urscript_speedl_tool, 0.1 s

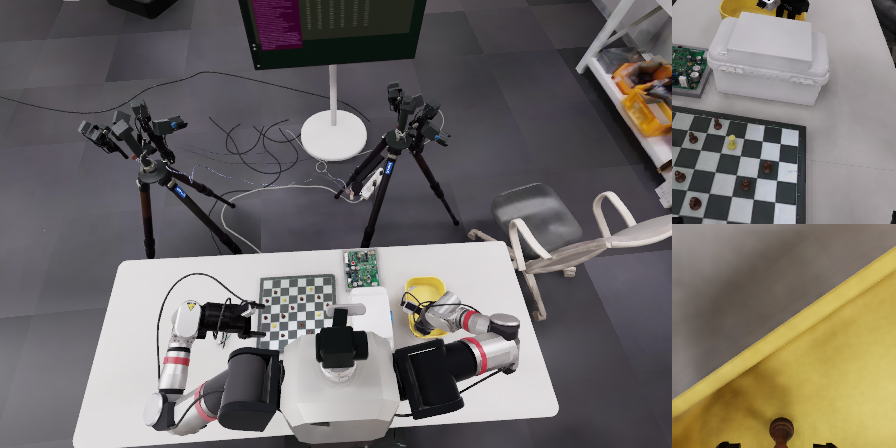R 342 1450 337, -8 100 5, 55 0 83, 30. L -259 1205 290, 85 53 6, 16 -15 -98, 86. Camera 1497, -1 88 48, 100 1 0

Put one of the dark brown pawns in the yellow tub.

speedl(in_tool([0.080, -0.027, -0.209, 0.00, 0.02, -0.02]), a=5) # right
rq_move(165) # right
speedl(in_tool([0.000, 0.000, 0.000, 0.00, 0.00, 0.00]), a=5) # left
rq_move(0) # left
